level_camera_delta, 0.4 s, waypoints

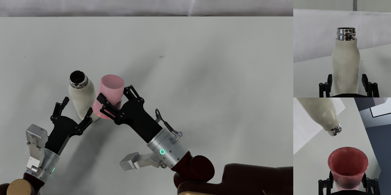R -77 764 368, -71 -20 67, -54 -46 -71, 57. L -184 923 403, 43 0 90, 90 0 -43, 66. Camera 1043, 0 91 42, 100 0 0

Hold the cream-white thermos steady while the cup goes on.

R486494506522505485487 L500500500500500500501
